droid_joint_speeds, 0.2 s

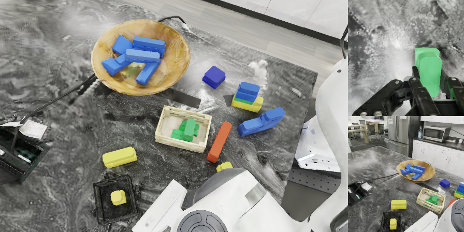R joints 32 11 19 -127 -5 136 -104, 339 421 24, -2 -1 -100, -38 -92 2, 30. Camera 385 428 697, 13 -43 -89, -95 -31 1

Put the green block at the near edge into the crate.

[-0.02, -0.01, 0.01, -0.01, -0.01, 0.02, 0.02, 1.00]
